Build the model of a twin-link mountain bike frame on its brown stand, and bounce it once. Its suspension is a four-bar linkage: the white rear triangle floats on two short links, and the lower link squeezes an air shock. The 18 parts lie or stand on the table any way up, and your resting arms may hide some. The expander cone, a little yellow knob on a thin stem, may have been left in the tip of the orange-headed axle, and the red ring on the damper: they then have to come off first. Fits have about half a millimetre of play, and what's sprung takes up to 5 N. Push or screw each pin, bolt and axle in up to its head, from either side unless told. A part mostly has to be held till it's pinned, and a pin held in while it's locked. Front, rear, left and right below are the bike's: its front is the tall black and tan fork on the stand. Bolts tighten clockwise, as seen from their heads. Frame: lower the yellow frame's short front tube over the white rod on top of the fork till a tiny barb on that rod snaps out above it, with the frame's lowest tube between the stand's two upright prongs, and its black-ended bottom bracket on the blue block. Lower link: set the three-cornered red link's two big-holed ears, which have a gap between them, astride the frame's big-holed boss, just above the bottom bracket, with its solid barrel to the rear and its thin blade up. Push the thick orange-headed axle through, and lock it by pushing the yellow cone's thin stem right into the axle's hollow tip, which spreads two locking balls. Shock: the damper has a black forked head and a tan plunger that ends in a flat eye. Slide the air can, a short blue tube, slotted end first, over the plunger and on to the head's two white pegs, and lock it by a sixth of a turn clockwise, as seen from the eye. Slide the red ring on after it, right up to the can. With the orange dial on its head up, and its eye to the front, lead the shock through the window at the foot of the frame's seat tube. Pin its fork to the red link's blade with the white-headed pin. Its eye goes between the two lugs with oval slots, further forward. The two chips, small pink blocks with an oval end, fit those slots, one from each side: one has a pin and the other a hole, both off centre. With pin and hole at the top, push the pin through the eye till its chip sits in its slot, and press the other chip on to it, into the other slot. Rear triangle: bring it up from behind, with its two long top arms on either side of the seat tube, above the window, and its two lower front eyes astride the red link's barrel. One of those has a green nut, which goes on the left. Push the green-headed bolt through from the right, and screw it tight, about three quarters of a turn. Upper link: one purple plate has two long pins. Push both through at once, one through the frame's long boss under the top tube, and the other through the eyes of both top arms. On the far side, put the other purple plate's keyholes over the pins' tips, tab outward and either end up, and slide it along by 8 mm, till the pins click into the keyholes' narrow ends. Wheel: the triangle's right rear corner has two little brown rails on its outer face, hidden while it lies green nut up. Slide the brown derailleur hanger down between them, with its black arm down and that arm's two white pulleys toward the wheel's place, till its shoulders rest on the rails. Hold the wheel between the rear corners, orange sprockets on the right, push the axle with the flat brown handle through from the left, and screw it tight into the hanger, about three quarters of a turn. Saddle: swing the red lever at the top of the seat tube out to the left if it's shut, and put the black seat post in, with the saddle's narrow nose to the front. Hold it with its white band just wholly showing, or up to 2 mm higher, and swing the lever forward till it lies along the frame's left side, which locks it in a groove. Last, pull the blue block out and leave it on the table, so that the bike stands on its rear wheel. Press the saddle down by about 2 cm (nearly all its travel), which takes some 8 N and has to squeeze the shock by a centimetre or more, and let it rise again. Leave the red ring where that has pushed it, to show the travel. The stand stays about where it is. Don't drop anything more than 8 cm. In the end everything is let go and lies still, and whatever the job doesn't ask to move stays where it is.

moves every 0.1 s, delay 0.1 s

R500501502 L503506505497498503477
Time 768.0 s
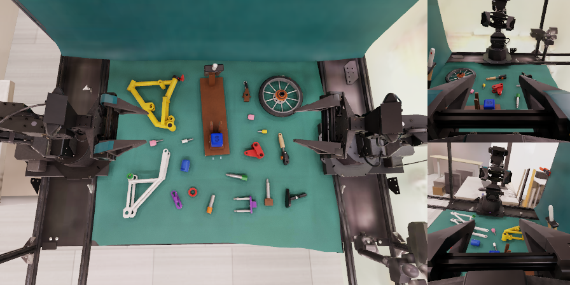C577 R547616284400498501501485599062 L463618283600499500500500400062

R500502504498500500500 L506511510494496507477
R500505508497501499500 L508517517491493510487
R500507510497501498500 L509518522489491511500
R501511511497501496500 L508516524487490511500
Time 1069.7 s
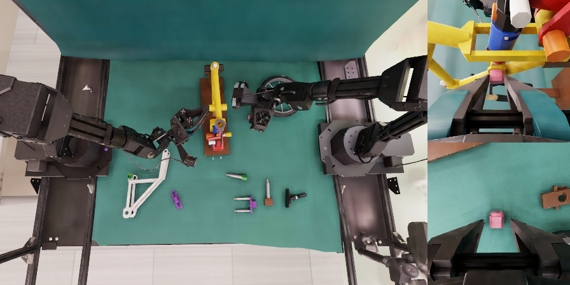C577 R539693316483598502519501598037 L499654309582498558498600505019

R502501499500500500464 L500502499
R500500500500500500478 L500502499
R501500500500500500483
R501500500500500500483
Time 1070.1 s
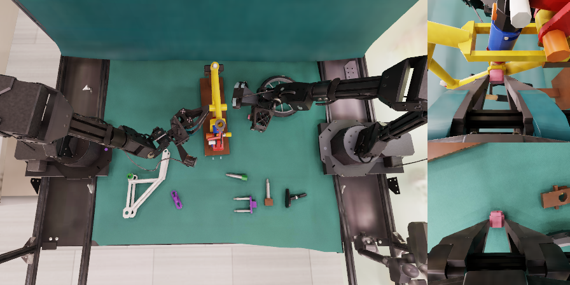C577 R539693315483598502519501598019 L499654309582498558498600505019

R501500500500500500483
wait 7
L500502499
R499492500
R500484500
R496474495501503500490
R492468490502506501490
R485476479503509504490
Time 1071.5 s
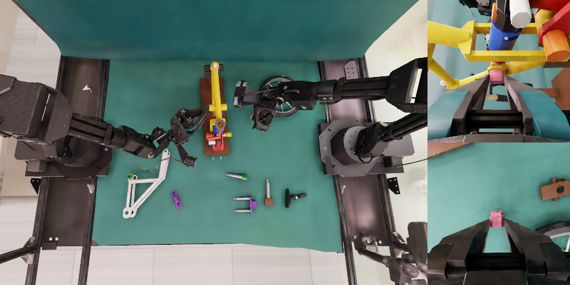C577 R541688314485599503523501597019 L499654309582498558498600505019

R483487472503510505490
R485495475502508504490
R490504481502506503490
R493509488501505503490
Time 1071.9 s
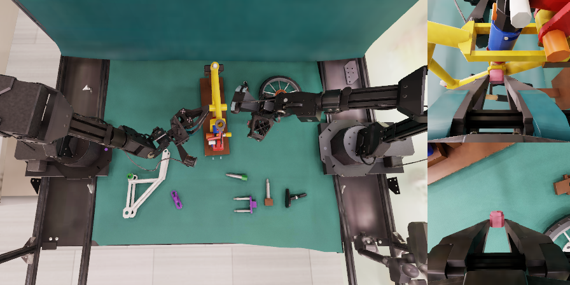C577 R537685306482598506533500594019 L499654309582498558498600505019

R494512490501503503490
R496511492
R497510495
R497510497
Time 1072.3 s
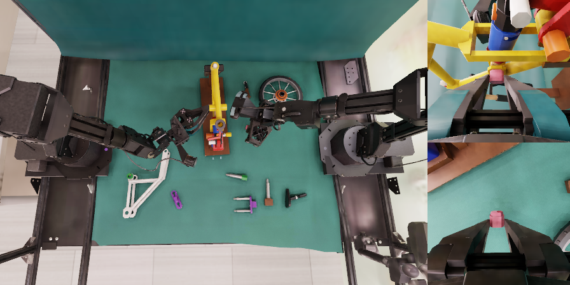C577 R536689302480598508536500593019 L499654309582498558498600505019

R497510499
R498510499
R498510499
R499508499
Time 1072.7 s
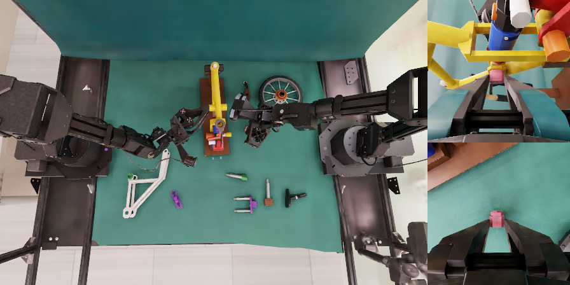C577 R535692303480598508536500593019 L499654309582498558498600505019

R498505499
R498503499
R498502499
R498501499
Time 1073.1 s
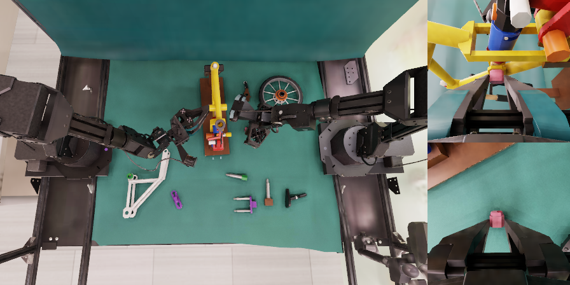C577 R535693303480598508536500593019 L499654309582498558498600505019

R498501499 L500502499
R498501499
R498500499
hold
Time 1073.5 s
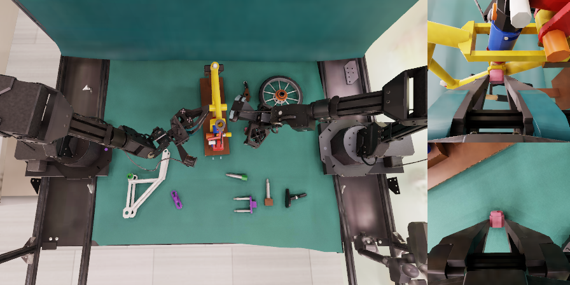C577 R535693302480598508537500593019 L499654309582498558498600505019

hold
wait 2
R500500500500500500514
R501500500500500500514
R500500500500500500511
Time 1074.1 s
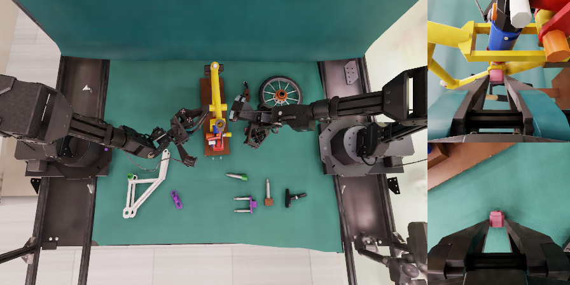C577 R535693302480598508537500593025 L499654309582498558498600505019

hold
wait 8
R502490500
R504481499
R501472497501498504500
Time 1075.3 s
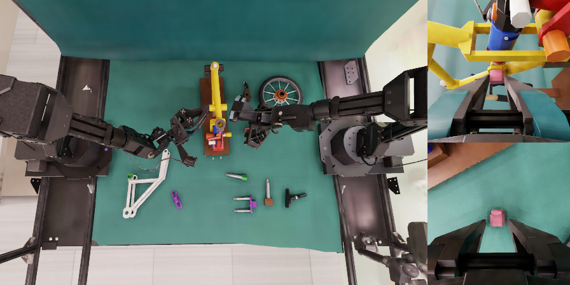C577 R536691302480598508537500593031 L499654309582498558498600505019

R499469495502497507500
R495476493503494511507
R492485490503492514507
R488490490504491517505
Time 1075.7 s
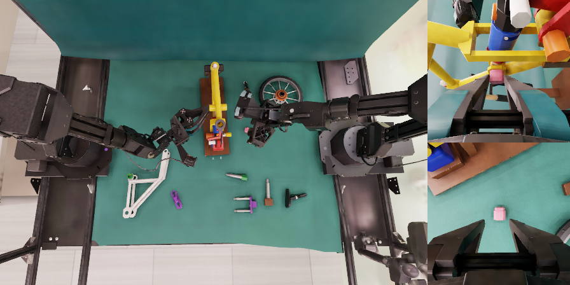C577 R534682301467594510533502594037 L499654309582498558498600505019

R488490489504491518500
R489488488504491518500
R490487488504491518500
R491486488505491518500
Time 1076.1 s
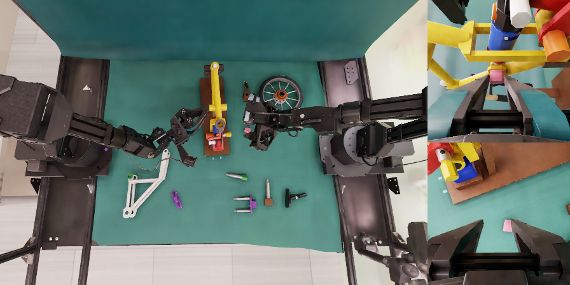C577 R530679298449585510525504597038 L499654309582498558498600505019

R492484488505492518500
R494482486504492518500
R496482486504492518500
R502495485502496517500
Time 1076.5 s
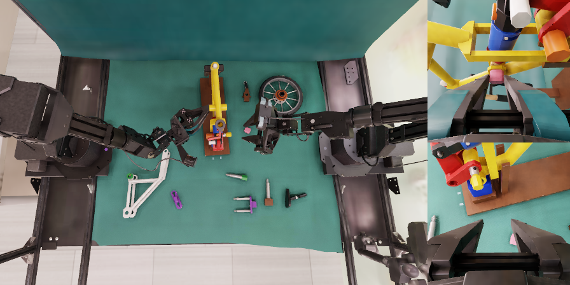C577 R527672295430571509515503599038 L499654309582498558498600505019

R508510485498501516500
R517522493497507512500
R524529502499511508500
R523526506501510505500
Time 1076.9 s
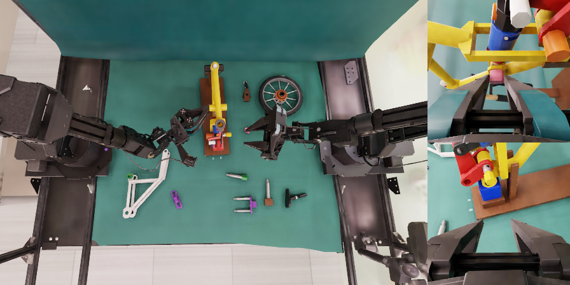C577 R529675292418557510517507598038 L499654309582498558498600505019

R522520508503509503500
R521516509504507501500
R520513509504506500500
R518511508504505500500
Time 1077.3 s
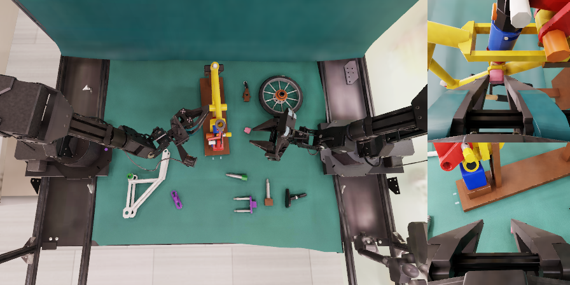C577 R536681295417552522529506595038 L499654309582498558498600505019

R515510506504504499500
R513508504504502499500
R512507504503502498500
R512507504503502498500
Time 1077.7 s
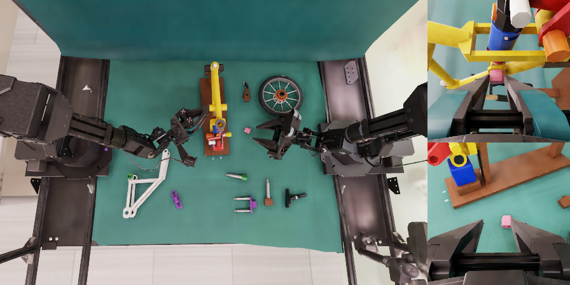C577 R538682297418550527534504594038 L499654309582498558498600505019

R513507504503501498500
R513507504504501498500
R511506503503501498500
R509506501502500498500
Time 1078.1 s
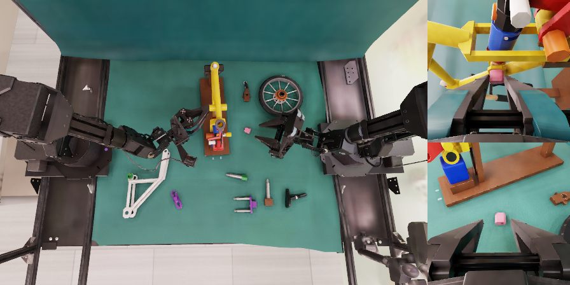C577 R541682299418548531536502593038 L499654309582498558498600505019

R507505499
R506505499
R506505499501499497500
R505505499
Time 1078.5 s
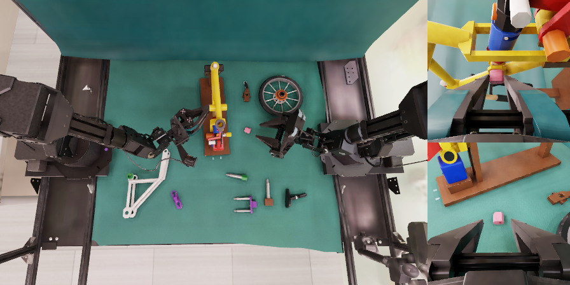C577 R541683299418548532537501593038 L499654309582498558498600505019

R504504499
R503503499
R502502499
hold
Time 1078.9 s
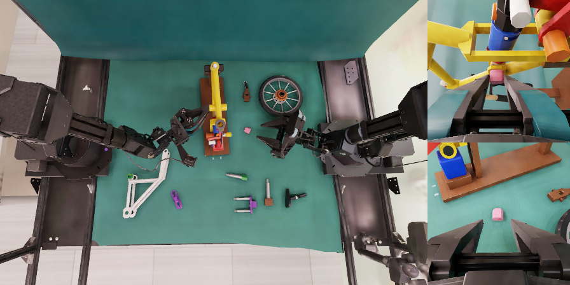C577 R542683299419549531536500593038 L499654309582498558498600505019

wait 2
R496505502
R492511504499500500500
R488513506
R486511508498502503500
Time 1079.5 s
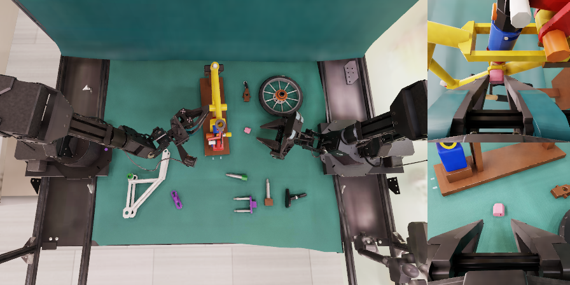C577 R542687299420551530535499594038 L499654309582498558498600505019

R489506506499502503500
R489503506499502503500
R487502506
R488502507
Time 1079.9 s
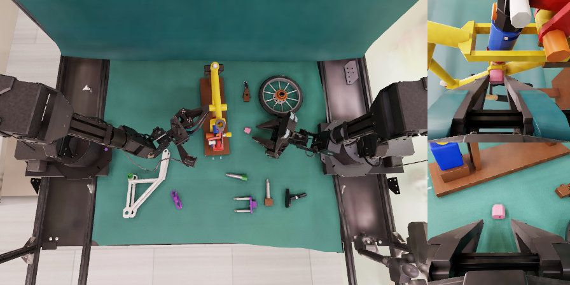C577 R539690300419551530535500594038 L499654309582498558498600505019

R489501507
R490500506
R491500505
R491499505
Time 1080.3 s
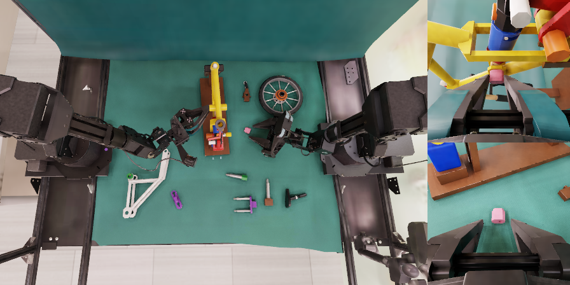C577 R537692301419551530535500594038 L499654309582498558498600505019

R491500505
R493499506
R494497505
R495497505
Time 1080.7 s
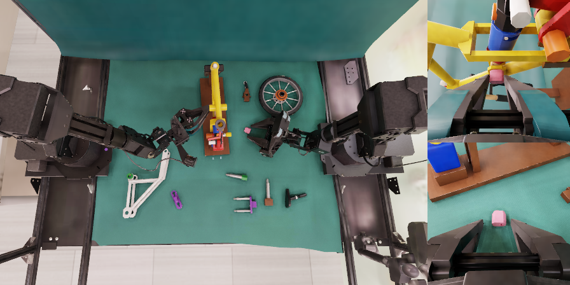C577 R535693302419551530535500594038 L499654309582498558498600505019

R495497504
R496497504
R496496504
R498498503
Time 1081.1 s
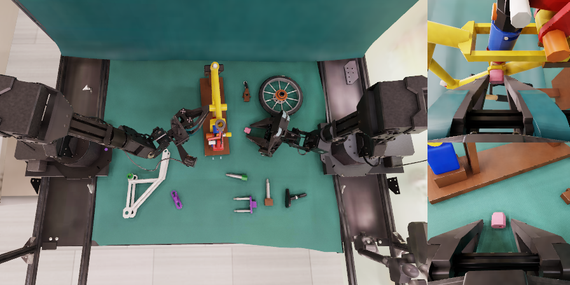C577 R534693302419550531536500593038 L499654309582498558498600505019

R498498502
R498498500
hold
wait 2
R500499500500500500462
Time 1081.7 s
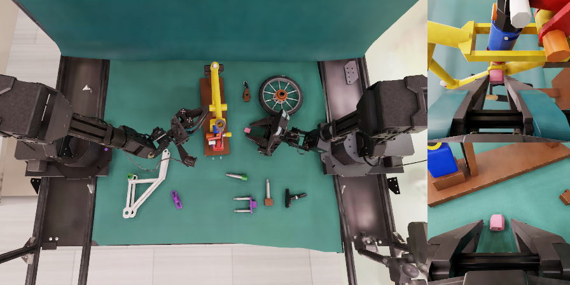C577 R534692303419550531536501593038 L499654309582498558498600505019

R500499500500500500462
R500499500500500500477
R500500500500500500482
R500500500500500500483
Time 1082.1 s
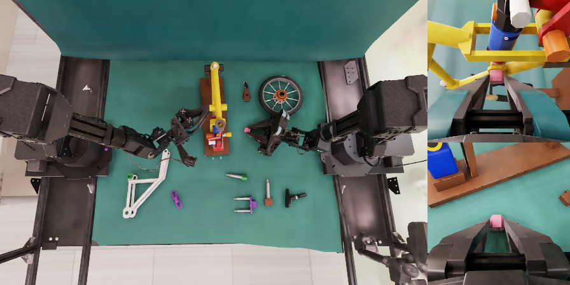C577 R534692303419550531536501593019 L499654309582498558498600505019

R500500500500500500483
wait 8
R500491500
R500482500 L500502499
R499474501505498499490
R499471502508496499490
R497476502513494499490
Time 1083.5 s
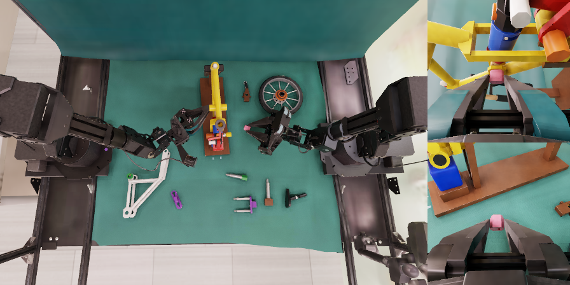C577 R533685303418548531535499594019 L499654309582498558498600505019

R496483504516493498490
R495488503518492498490
R492488504519492499490
R490487504520493500490
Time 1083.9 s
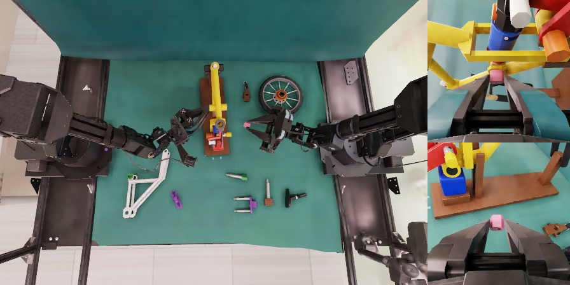C577 R531678304416543533526480594019 L499654309582498558498600505019

R489486504520493500490
R490488503519493499490 L500502499
R490488503519494499490
R491487503520494499490
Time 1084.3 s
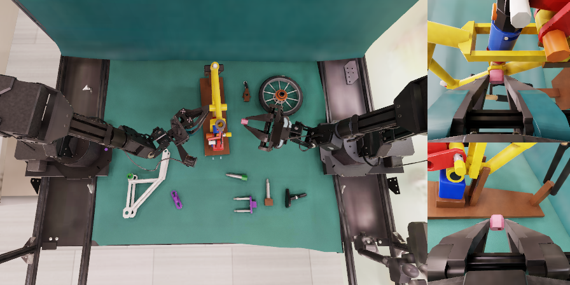C577 R528673305413535536517454587019 L499654309582498558498600505019

R491487503520494499490
R491488502520494499490
R491487503520495499490
R491487503520496499490
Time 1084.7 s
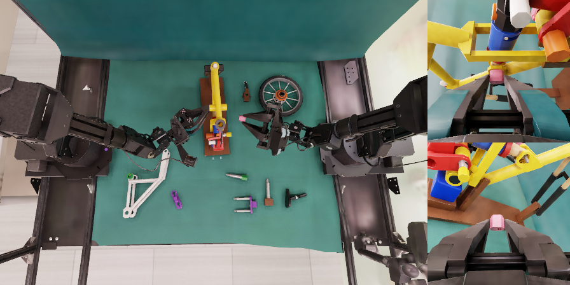C577 R526669306411528537511435575019 L499654309582498558498600505019

R492488503520496499490
R492488503520497499490
R492488502520497499490
R493488502520497498490
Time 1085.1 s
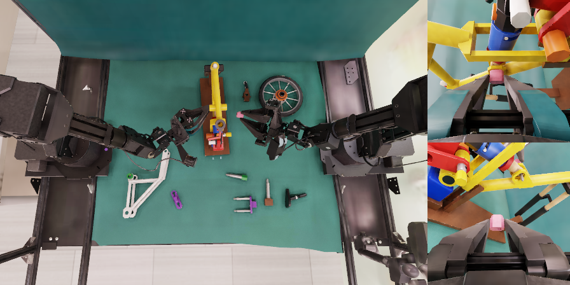C577 R524664308410520539507418557019 L499654309582498558498600505019

R492488502520497498490
R492488501520498498490
R493487502520498499490 L500502499
R493487501520499499490
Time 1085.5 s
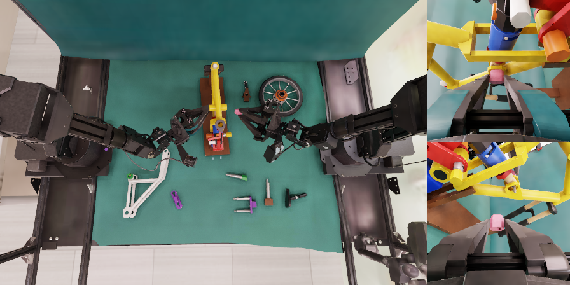C577 R521659309409511541503405531019 L499654309582498558498600505019

R493487502520499498490 L500502499
R491489501519499498490
R490489501518500498490 L500502499
R489492500512500499490 L500502500
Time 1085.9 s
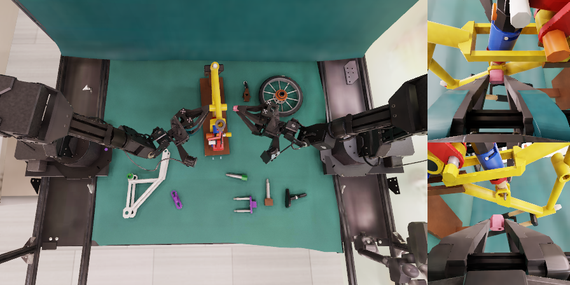C577 R519655309409504542500400510019 L499654309582498558499600505019

R489496499506500500490
R490499499503500500490 L500502499
R490499499503500500490 L500502499
R489500497
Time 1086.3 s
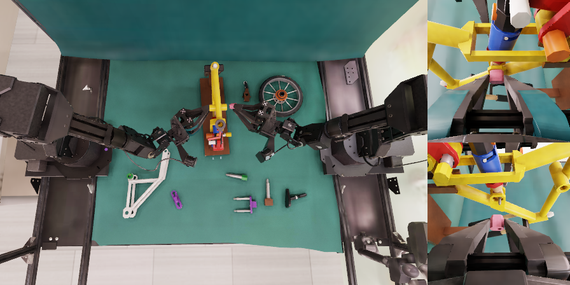C577 R516653310410501543500400501019 L499654309582498558499600505019

R491500497
R494501496 L500502499
R496501496
R497502496 L500502499
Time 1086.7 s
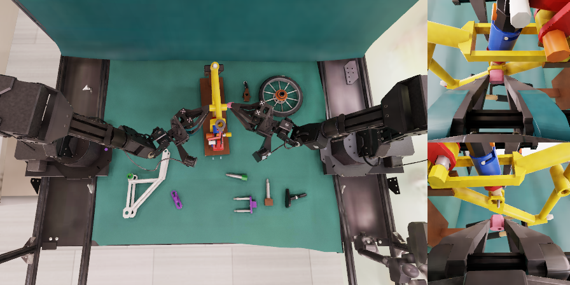C577 R515653311410500544500400500019 L499654309582498558499600505019

R497501496 L500502499
R497501496 L500502500
R499501497
hold
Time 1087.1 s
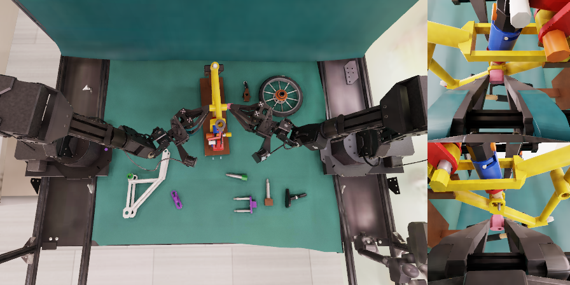C577 R514653310410500543500400500019 L499654309582498558499600505019

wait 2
R499500500
R498498500
R497499500 L500502499
R497500500
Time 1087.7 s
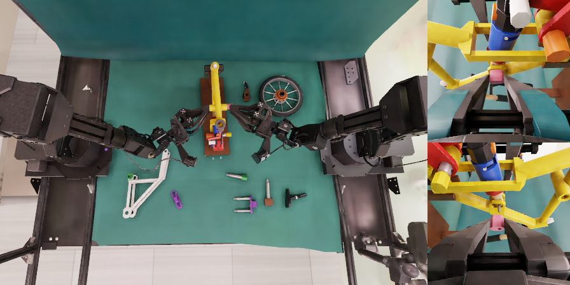C577 R514653310410500543500400500019 L499654309582498558499600505019

R497500500 L500502500
R497500500
L500502499
hold
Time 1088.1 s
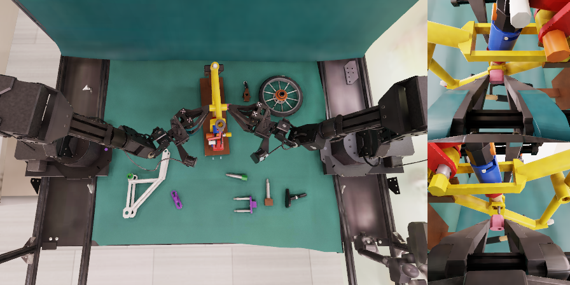C577 R513653310410500543500400500019 L499654309582498558499600505019

hold
L500502499
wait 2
L500502499
hold
R499500499 L500502499
R498501500
R497500500 L500502499
R497500500
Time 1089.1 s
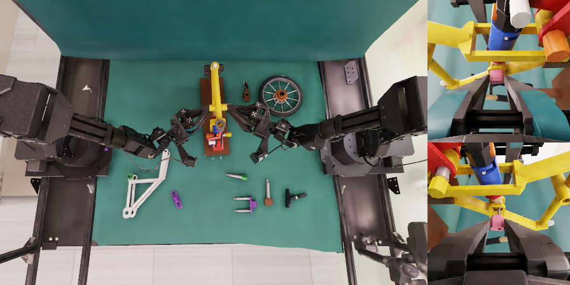C577 R512653309410500543500400500019 L499654309582498558499600505019

R497500500 L500502499
R497500500
R497500500
R497500500 L500502499
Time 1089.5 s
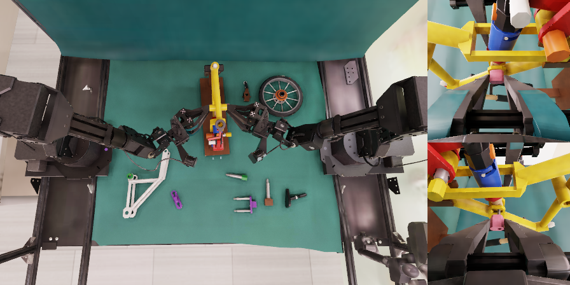C577 R511653309410500543499400500019 L499654309582498558499600505019

R497500499
R497500500
R497500500 L500502499
R497500500 L500502499
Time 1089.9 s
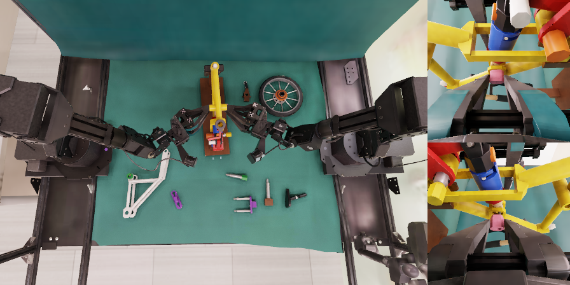C577 R510653309410500543499400500019 L499654309582498558499600505019

L500502499
L500502499
hold
L500502499
L500502499
hold
L500502499
L500502499
L500502499
R499499499
R498499499
R497499500 L500502499
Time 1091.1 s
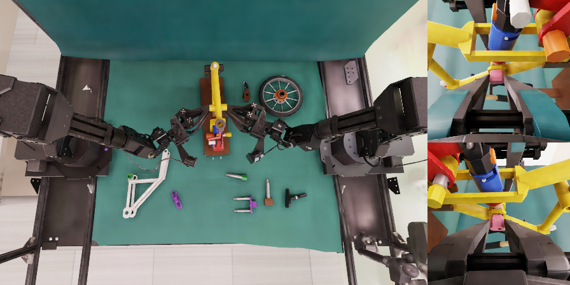C577 R509653309410501543499400500019 L499654309582498558499600505019

R497499500
R497499500 L500502499
R497499500
R497499500
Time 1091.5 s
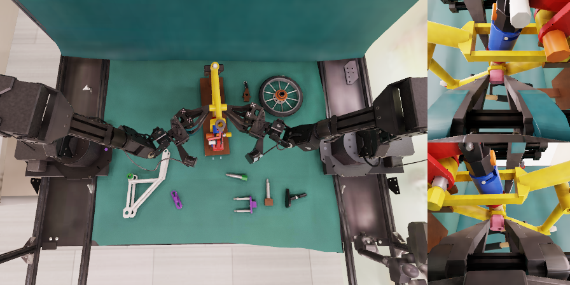C577 R509653309410501543499400500019 L499654309582498558499600505019

R497499500
R496499499
R496499499 L500502499
R495499500 L500502499
R496500499
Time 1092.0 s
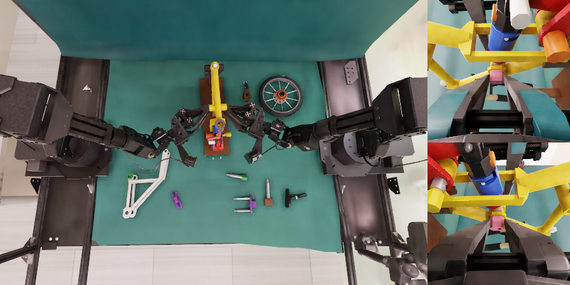C577 R508653309410501543499400500019 L499654309581498558499600505019

R496499499 L500502499
R495499499 L500502499
R500500500 L500502499
L500502499
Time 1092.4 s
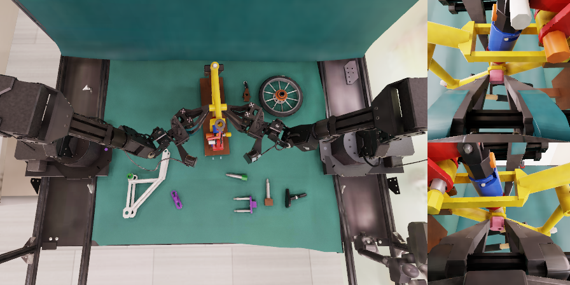C577 R508653309410501544499400500019 L499654309581498558499600505019

L500502499
L500502499
R500500500500500500514 L499501499500501500514
R500500500500500500514 L497500499500500500514
R499500500500500500511 L497500499500500500512
L497500500
L497500500
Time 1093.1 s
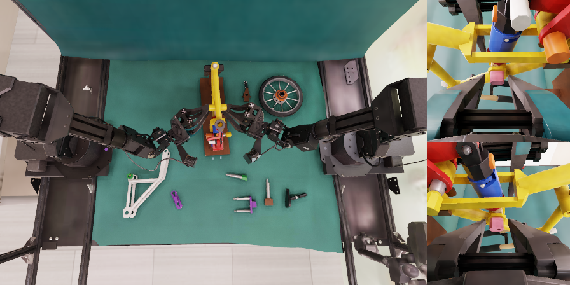C577 R508653309410500543500400500031 L499653309582498558499600506032

L497500500
L497501500
L497500500
L497500500
L497501499
L497501499
L498500500
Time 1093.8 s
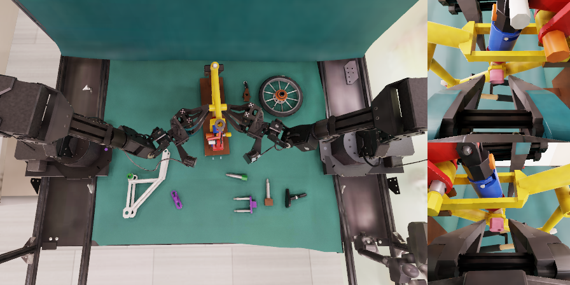C577 R508653309410500543499400500031 L499654309581498558499600506032

hold
hold
hold
hold
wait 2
